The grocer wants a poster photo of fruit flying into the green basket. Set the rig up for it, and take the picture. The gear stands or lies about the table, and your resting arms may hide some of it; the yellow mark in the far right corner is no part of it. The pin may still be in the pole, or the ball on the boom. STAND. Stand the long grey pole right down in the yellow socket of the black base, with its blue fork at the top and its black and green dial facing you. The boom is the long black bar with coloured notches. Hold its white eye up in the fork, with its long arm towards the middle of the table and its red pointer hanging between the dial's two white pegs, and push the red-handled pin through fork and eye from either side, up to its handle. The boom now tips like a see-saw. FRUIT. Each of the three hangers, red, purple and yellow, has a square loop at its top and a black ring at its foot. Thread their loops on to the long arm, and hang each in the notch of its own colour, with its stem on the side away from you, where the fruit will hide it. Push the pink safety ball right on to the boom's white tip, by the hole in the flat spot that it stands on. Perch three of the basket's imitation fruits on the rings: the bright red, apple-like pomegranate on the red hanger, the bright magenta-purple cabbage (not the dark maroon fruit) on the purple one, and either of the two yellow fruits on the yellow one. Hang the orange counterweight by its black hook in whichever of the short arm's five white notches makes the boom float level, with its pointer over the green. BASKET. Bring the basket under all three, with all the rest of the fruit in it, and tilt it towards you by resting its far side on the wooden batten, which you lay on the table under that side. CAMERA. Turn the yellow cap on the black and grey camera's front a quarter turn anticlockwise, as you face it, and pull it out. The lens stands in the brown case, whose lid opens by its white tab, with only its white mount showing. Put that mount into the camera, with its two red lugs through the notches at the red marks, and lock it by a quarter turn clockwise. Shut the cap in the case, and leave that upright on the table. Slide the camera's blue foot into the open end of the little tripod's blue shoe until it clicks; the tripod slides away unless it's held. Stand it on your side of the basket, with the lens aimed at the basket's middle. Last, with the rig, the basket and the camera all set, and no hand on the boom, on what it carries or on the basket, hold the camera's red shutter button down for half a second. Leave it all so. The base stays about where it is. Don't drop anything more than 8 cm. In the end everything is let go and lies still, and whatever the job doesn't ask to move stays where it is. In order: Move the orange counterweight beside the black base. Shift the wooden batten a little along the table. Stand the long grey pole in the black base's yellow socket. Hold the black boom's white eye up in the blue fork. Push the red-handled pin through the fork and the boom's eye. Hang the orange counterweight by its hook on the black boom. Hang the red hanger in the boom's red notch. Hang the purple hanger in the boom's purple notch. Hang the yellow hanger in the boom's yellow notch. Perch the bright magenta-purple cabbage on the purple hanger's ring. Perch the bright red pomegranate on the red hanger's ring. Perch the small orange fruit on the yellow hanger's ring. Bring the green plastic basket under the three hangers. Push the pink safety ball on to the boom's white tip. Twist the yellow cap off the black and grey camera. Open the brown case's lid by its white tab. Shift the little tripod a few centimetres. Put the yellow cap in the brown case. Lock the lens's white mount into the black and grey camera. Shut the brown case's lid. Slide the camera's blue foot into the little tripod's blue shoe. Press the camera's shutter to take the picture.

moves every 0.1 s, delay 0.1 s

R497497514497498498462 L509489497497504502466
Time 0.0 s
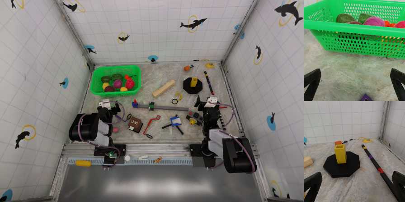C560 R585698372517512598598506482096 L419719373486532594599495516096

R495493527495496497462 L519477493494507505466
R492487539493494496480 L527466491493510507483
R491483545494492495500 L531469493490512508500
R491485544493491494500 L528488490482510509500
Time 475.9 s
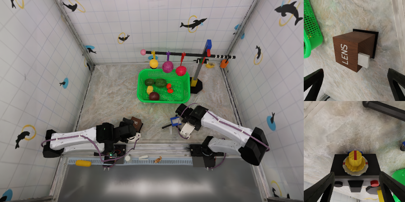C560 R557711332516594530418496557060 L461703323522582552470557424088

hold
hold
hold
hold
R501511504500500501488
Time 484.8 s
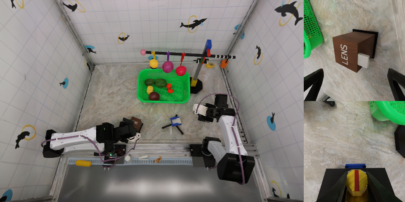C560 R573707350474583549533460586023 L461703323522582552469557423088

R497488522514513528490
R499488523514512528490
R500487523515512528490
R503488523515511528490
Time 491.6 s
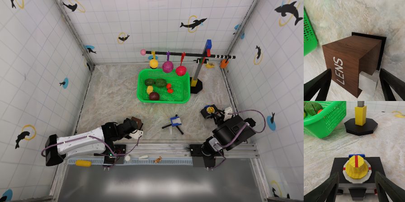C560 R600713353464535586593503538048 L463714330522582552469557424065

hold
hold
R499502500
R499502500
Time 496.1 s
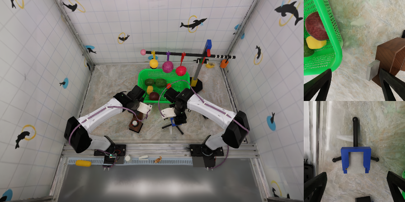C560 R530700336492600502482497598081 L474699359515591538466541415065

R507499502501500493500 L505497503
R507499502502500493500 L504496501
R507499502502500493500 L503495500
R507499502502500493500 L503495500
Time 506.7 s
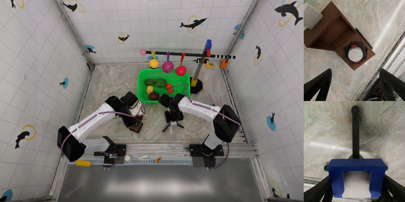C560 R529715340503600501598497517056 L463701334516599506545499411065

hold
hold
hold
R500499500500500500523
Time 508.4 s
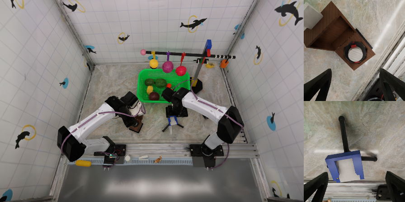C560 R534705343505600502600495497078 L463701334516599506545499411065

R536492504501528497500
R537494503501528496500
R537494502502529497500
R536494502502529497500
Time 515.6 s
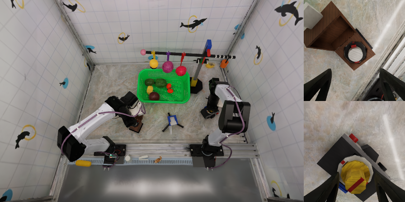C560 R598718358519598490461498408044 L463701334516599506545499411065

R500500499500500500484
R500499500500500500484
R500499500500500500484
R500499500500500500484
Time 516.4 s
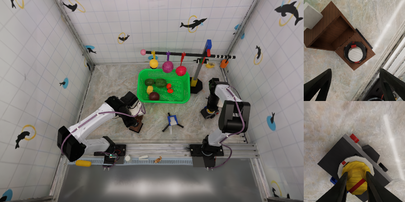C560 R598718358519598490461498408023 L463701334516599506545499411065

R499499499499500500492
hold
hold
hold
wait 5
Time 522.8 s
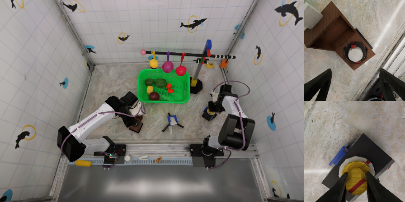C560 R597718360503597523600498497023 L463701334516599506545499411065

R501500499498491499490
R501500499498495499490
R502500499498498500490
R503500498
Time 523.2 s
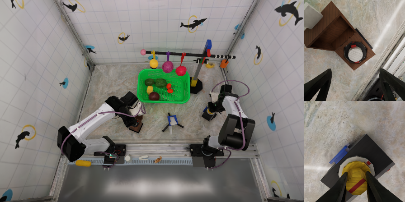C560 R597718360501597524600498506023 L463701334516599506545499411065

R503500499
R503500499
R503500499
R503500499
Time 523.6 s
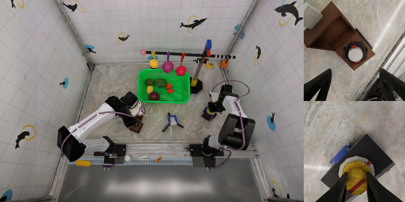C560 R597718360500597523600499507023 L463701334516599506545499411065

R503500500
R503500500
R503500500
R503500500
R503500500
R503497500
R503494500
R503491500
R503488500
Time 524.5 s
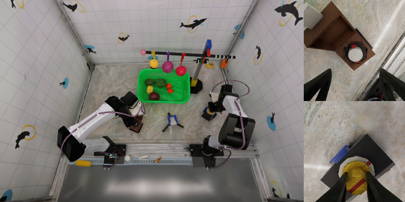C560 R597718361500597523600499508023 L463701334516599506545499411065

R503485500
R503481500
R504474500
R504468499
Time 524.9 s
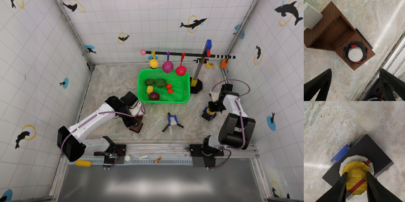C560 R596716361499598522600500508023 L463701334516599506545499411065

R504468499501501497490
R505471497501501497490
R504478495500502497490
R505482496501502497490
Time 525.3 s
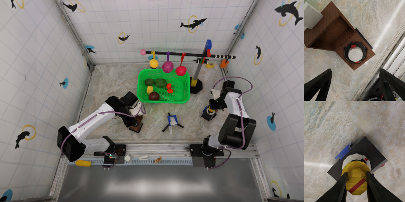C560 R596711361498598521600501509023 L463701334516599506545499411065

R505484497502502496490
R506485498502502496490
R506484499503502496490
R506484500503502496490
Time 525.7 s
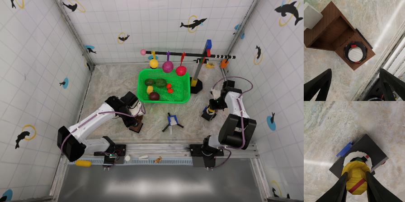C560 R596711360497598520600501509023 L463701334516599506545499411065

R506486500503502496490
R506491500502502496490
R505497498500502497490
R504501498
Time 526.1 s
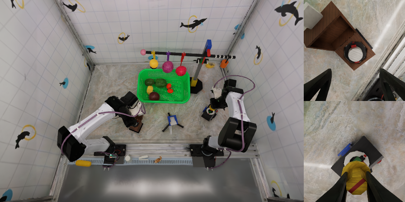C560 R596707361499597523600499509023 L463701334516599506545499411065

R503501499
R502501500
hold
hold
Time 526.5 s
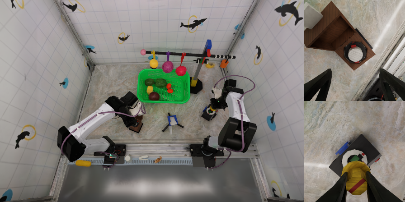C560 R597707360500597523600498508023 L463701334516599506545499411065

hold
hold
L502508500500493500492
L504517501500487501492
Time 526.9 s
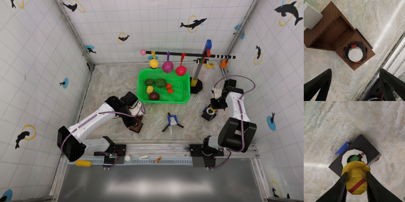C560 R597707360501597522600498508023 L463701334516599506545499411063

L505525502501484501489
L506525503501484500493
L506518505502487500500
L506515507503490500500
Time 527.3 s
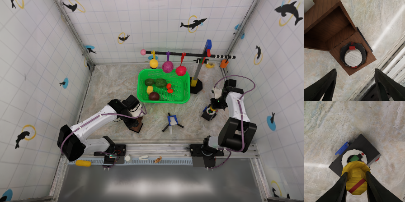C560 R597707360501597522600498507023 L464708333514599506556497417051

L506514507502494500500
L504516505501496501500
L503514505501497501500
L503513504501497501500
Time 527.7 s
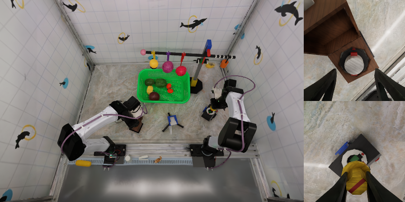C560 R597707360501597522600498507023 L465711334515599508560498420051

L503513504
L502514504
L502513503
L502510503
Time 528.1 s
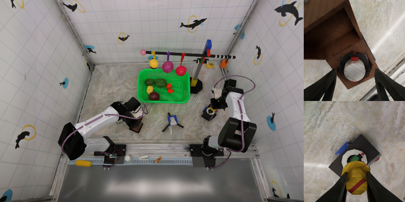C560 R597707360501597522600498507023 L465714334515598509561497421051

L502508503
L501506502
L500506501
L500506501
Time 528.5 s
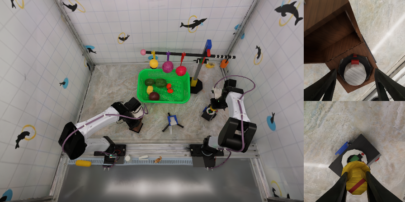C560 R597707360501597522600498507023 L466715335516598509561498421051

L500506500
L500505500
L500503500
hold
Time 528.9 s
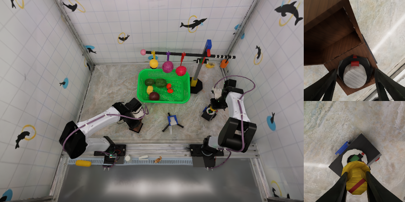C560 R597707360501597522600498507023 L466716335514599509562498421051

L500501501501500501492
L500500501501500501492
L499500501501500501484
L499501501500500500484
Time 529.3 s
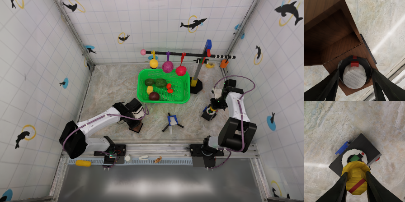C560 R597707360501597522600498507023 L466716335514599510562499421038

L498501501500500500484
L499501500499500500484
L499501499499501500484
L499501499499501500492
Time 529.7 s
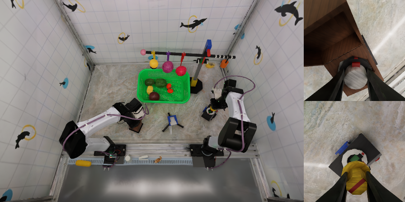C560 R597707360501597522600498507023 L466716335514598510562500422030

L500501499499501500492
L500501499499501500492
L499501499
hold
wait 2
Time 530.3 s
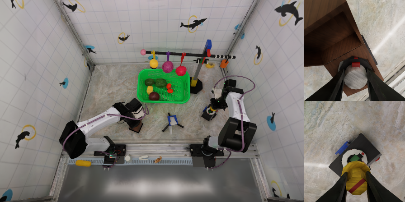C560 R597707360501598522600498507023 L466716335514598510562499421030

hold
hold
hold
hold
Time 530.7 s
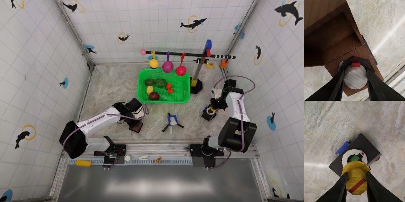C560 R597707360501598522600498507023 L466716335514598510561499421030

L502495501501500500490
L504490504502500499490
L504485505
L505480506503500498490
L506473507503500497490
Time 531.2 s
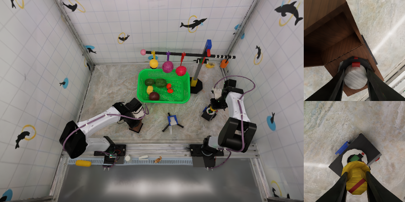C560 R597707360501598522600498507023 L466716335514599509561499421030

L507468507504499496490
L506465507504499496490
L506464506504499496490
L505463506504499496490
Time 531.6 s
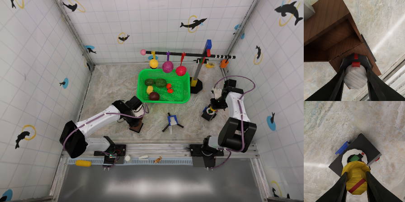C560 R597707360501598522600498507023 L467711336514599509561499421030

L505462505504499496490
L503464504504499497490
L502467502503499497490
L501472500502499498490
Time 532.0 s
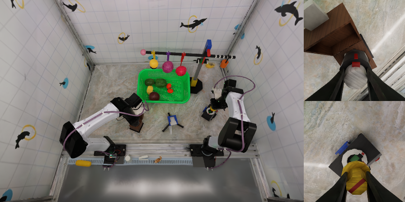C560 R597707360501598522600498507023 L467705336514599509561499421030

L500476499
L499480499502499499490
L499483499
L500483499
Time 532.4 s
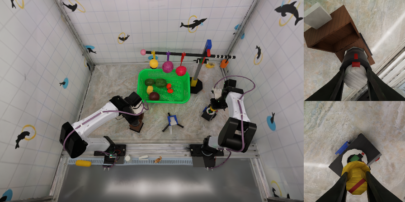C560 R597707360501598522600498507023 L467703336513599509561499421030

L500483499
L500484499
L500484499
L500484499
L500484500
L500485500
L500489502502499498490
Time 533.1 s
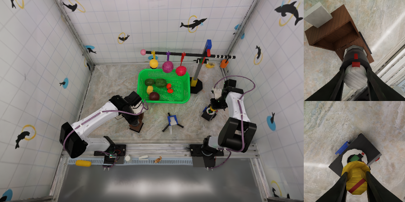C560 R597707360501598522600498507023 L466700335513599509561499421030

L501493502
L501497502
L502499501
L501500502
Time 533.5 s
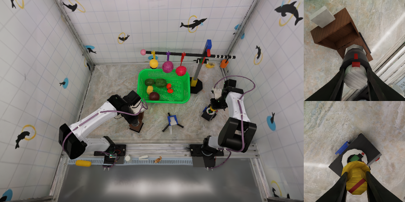C560 R597707360501598522600498507023 L466699335514599510561499421030

L501499502
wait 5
R487494497500498501490 L495496501502500501490
R473489493501496503490 L488492501503500502490
R466485491501495503490 L484490501503500503490
R459484486500493504490 L480487503503501504490
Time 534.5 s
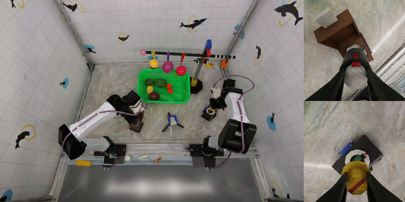C560 R594705360500597524599497510023 L465697336514598512562501422030

R457487482498494505490 L478486504502503506490
R457488482498494505490 L479487504502505507490
R457489480497494505490 L479485507502507508490
R456489479497493504490 L480484510503509509490
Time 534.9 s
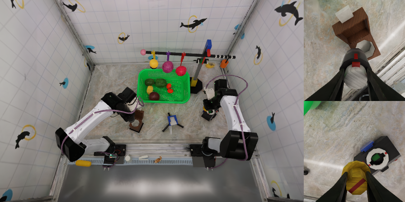C560 R580700356496597526598499520023 L460691338511598516562506422030

R457490479496493504490 L480483514503510510490
R457490479496492503490 L481484519503512511490
R458490480496493502490 L482487524502513511490
R457489482497493501490 L483488528502514511490
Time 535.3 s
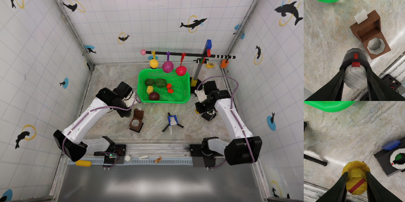C560 R565699349490597521594503533023 L456683345507597522557514419030

R471488489499497500490 L487494519501512509490
R472488492500497499490 L490494523502513508490
R469489492500497498490 L491494527503514508490
R459489490499494497490 L490491537504514507490
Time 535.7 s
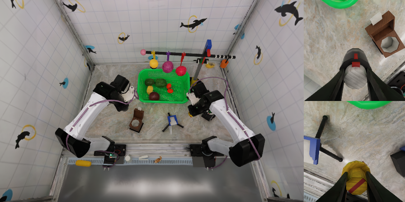C560 R556697346488597519592503540023 L453679351504597526550520416030

R471492495498497497490 L493495530503512506490
R472494497498499496490 L496496533504512504490
R469494496499499496490 L498496538506513502490
R459493493500496495490 L498494548508513501490
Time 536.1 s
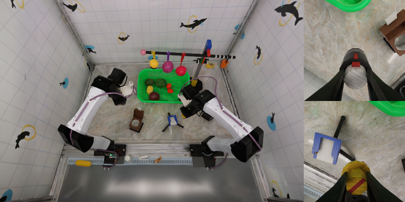C560 R545695343489598517588502547023 L450676359503596529542525413030

R470494496500499496490 L501497540507511500490
R471495498501501496490 L504498537506511499490
R469495498501501496490 L506498535505511498490
R458495495501499496490 L505497540506510497490
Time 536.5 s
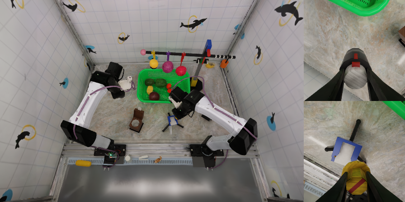C560 R533695340491598516586500551023 L448673369503594535536532412030

R469496497501500497490 L506500533505508497490
R470497497501501497490 L507502526504507497490
R468497497502501497490 L507502522503507496490
R457497495502499497490 L506501524503506496490
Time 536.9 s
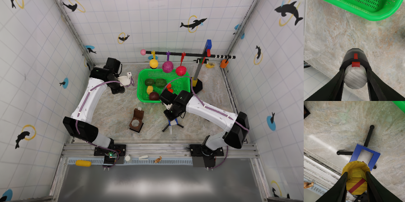C560 R522694338492598515584499554023 L447672376506592538533535412030

R468499496502500497490 L506502521502505497490
R469499496502501497490 L507504517502505497490
R467499496502501498490 L507505512501505498490
R457499494503499498490 L507505511501504498490
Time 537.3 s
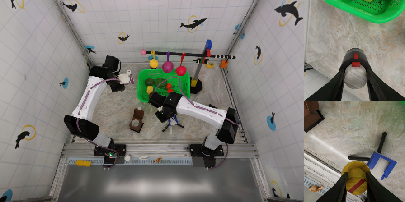C560 R511694336492598516583497556023 L447671379507592540532535412030

R469502495502500497490 L506505511501504498490
R469503496502500497490 L506505511501504498490
R466503497502500498490 L505505509501503498490
R457503496502498499490 L503504506
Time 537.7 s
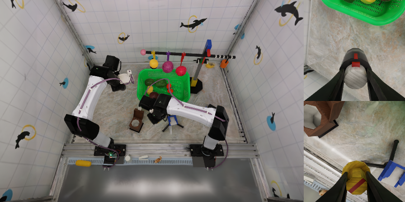C560 R500694335492598517582497558023 L448672381509591540530536412030

R468505495 L502502503
R469506497501498498490 L501503500
R466507498501497498490 L500504499
R457508499502496499490 L499504499
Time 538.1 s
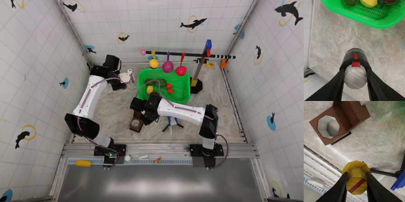C560 R489695334490598517580498560023 L449672382511590541529537412030

R455514500501494499490 L499504498
R460515502501494499490 L499504498
R466514504501494499490 L499503498
R478511501501494498490 L499502499
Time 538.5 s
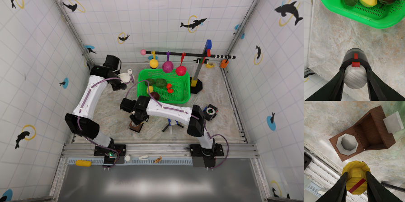C560 R475697335487598518578499563023 L449672382511591541529536412030

R483512500500494498490
R485514500500494498490
R484516501500494498490
R484517502500495498490
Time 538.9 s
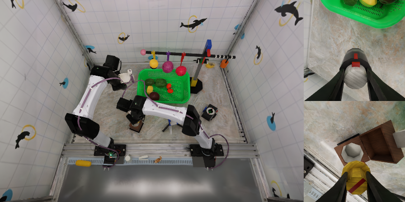C560 R470699337486597518576499565023 L449672382511591541529536411030

R486513501500495499490
R489512500500496500490
R491512499500497500490
R491515499
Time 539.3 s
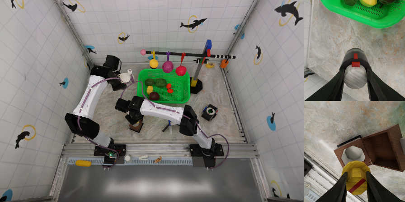C560 R469701337487598518574498567023 L449672382511591541529536411030

R491517499
R492519499
R493519499
R493517499
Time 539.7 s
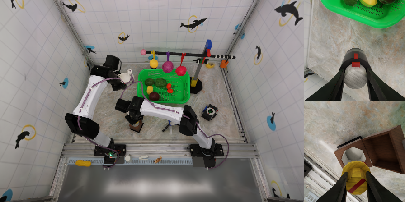C560 R469703337487598518574498567023 L449672382511591541529536411030

R493515499
R492513499
R493512498
R493512498
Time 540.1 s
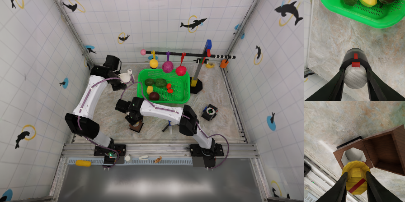C560 R468704337486597518574498567023 L449672382511591541529536411030

R493512498
R494511498
R495509498
R497504498
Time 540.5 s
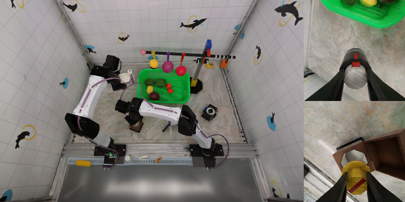C560 R467707338488598517574497568023 L449672382511591541529536411030

R498499497
R498498497
R499498498
R500498499
